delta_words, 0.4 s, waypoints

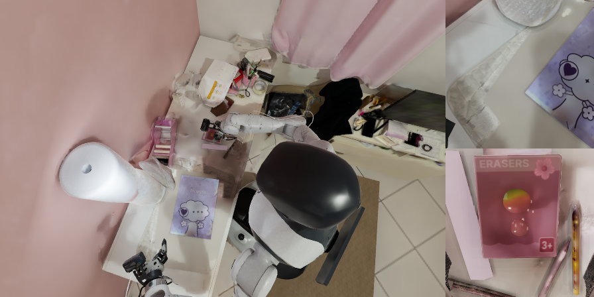R -41 1168 464, -42 90 14, 25 -3 97, 112. L -299 925 -149, -41 58 70, 85 -3 52, 120. Camera 1249, 0 96 30, 100 0 0

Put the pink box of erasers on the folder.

R left 8 down 56 away 2 tipnear 3 tipright 5 close 1
